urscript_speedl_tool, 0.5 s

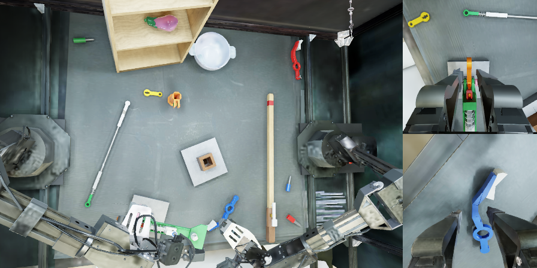R 297 823 -230, -23 96 17, -72 -28 63, 32. L -16 686 -174, -12 99 6, 27 -2 96, 17. Camera 850, 25 96 7, 97 -26 0

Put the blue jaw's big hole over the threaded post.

speedl(in_tool([0.001, 0.000, 0.006, 0.01, -0.02, -0.02]), a=5) # right
rq_move(124) # right
speedl(in_tool([0.000, 0.000, 0.000, 0.00, 0.00, 0.00]), a=5) # left
rq_move(185) # left
